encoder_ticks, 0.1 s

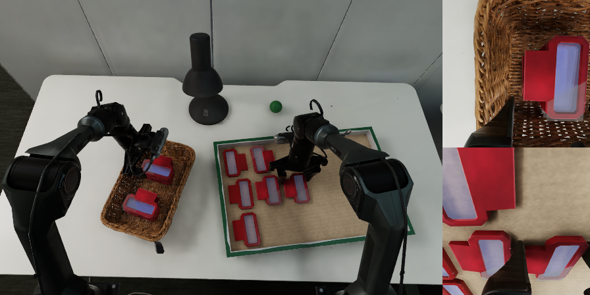R joints 14 124 -82 0 65 6, 341 -227 45, -26 -4 -97, 12 -99 1, 70. L joints -6 120 -79 -16 58 104, 371 215 76, -9 -23 -97, -97 23 3, 89. Camera 0 0 889, 46 0 -89, 2 -100 1
2208,3463,1118,2043,2789,2112,70,1978,3409,1146,1866,2706,3235,89

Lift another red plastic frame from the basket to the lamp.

2210,3463,1119,2048,2778,2109,59,1974,3407,1154,1872,2696,3237,62
